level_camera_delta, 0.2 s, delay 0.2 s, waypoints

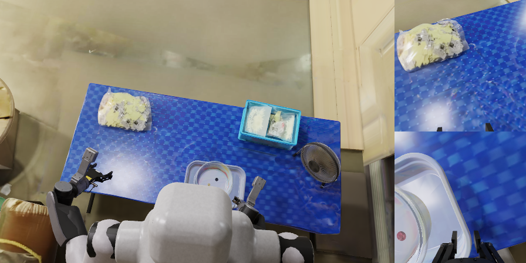R 198 1491 163, 3 96 29, 84 14 -53, 26. L -398 1373 282, 26 82 51, 88 1 -47, 70. Camera 1548, 0 95 31, 100 0 0

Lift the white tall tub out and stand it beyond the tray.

R494441489500500500501
